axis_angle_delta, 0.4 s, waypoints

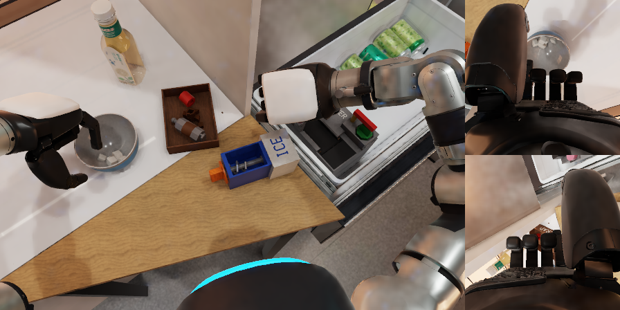R 356 -161 119, 10 -4 -99, 13 99 -3, 74, tips -67 55 191, -70 146 197, -56 85 122, -74 95 117, -93 101 109. L 341 201 137, -16 -31 -94, -88 48 -1, 47, tips -25 -62 198, -26 -130 205, -29 -83 134, -49 -88 131, -70 -93 128. Camera 72 19 630, 40 -10 -91, -25 -97 0

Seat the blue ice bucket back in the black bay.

right position: -4.9 3.3 -0.8; rotation: -0.42 0.52 0.75 15.0; gripper: 8.4; thumb: 0.0 0.0 0.0; index: 0.0 0.0 0.0; middle: 0.0 0.0 0.0
left position: 0.0 0.0 0.0; rotation: 0.82 -0.48 0.32 0.1; gripper: 5.3; thumb: 0.0 0.0 0.0; index: 0.0 0.0 0.0
